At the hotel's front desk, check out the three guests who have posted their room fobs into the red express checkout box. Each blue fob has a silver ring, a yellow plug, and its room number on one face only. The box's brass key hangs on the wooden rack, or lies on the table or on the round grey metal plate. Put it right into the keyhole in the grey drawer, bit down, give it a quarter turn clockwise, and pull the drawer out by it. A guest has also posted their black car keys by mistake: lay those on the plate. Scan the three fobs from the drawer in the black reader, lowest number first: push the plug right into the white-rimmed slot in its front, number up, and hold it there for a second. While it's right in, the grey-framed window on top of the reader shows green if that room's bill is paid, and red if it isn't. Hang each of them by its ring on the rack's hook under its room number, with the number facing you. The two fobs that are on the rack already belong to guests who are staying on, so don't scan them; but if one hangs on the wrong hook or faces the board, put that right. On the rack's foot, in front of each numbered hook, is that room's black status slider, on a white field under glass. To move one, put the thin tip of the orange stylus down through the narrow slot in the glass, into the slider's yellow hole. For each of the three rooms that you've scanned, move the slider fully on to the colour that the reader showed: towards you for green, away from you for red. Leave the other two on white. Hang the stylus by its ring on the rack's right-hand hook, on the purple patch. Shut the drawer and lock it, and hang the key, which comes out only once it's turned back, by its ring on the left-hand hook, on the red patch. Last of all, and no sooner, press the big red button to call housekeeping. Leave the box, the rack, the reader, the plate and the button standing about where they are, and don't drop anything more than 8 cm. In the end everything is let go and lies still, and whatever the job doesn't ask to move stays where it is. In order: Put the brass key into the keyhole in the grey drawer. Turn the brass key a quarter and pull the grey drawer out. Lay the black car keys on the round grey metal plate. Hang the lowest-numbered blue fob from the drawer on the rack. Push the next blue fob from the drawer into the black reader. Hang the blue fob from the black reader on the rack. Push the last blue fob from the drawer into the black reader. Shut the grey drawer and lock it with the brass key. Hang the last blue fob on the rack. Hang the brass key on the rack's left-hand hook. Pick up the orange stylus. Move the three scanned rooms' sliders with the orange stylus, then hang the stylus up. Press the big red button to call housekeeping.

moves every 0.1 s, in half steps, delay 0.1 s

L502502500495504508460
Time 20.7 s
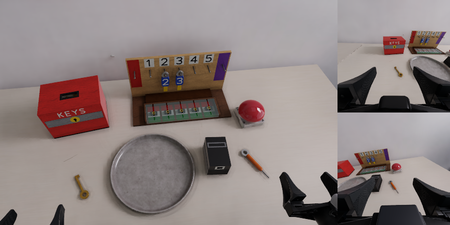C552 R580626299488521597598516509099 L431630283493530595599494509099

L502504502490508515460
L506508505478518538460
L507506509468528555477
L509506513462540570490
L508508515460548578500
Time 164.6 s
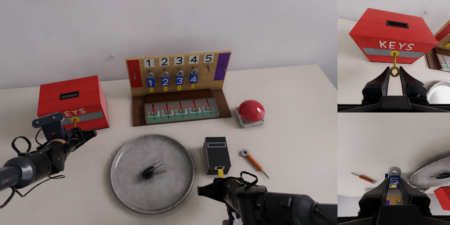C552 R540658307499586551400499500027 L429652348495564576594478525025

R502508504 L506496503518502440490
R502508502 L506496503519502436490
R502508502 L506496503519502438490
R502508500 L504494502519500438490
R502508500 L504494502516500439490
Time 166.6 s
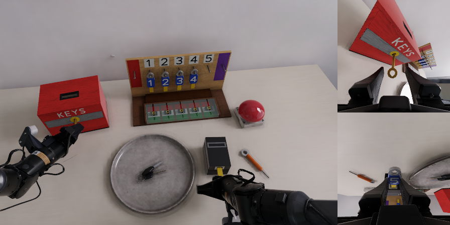C552 R540659308500586551400502497027 L429652348531541586561422516057

L500502498499496526500
L498508496496494554500
L499512494492494576500
L497514492490490593500
L493516489490488599500
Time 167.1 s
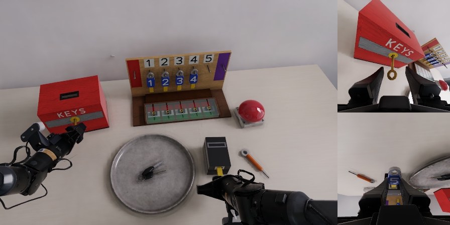C552 R541659308500586551400501497027 L429652349511548587584449518057

L491516487487486603500
L489514487483484603500
L491510487479484600500
L491504491477484600500
L489498493478484596500
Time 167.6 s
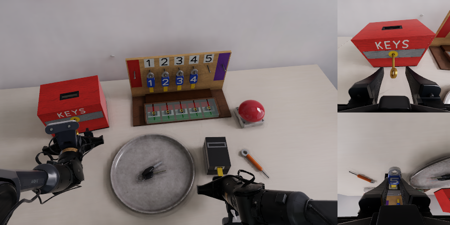C552 R541659308500586551400501497027 L430654349467548581594518527057

L491498493478486594500
L493498493483488571500
L494496495487492551500
L498496498493496525500
L500496498497500512500
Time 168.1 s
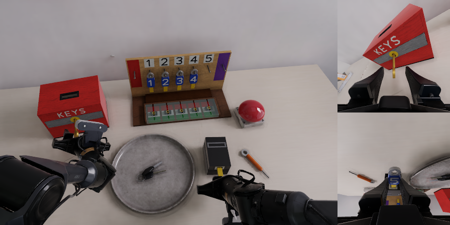C552 R541659308500586551400501497027 L429654348442535573573562528057

hold
hold
hold
hold
hold
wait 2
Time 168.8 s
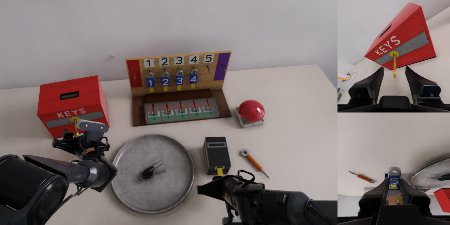C552 R541659308500586551400501497027 L429654348442534573572563528057

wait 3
R502500498
R502500500
R500500500500502500490
R500498504
R499498506
R499498510
R499498514
R498496520
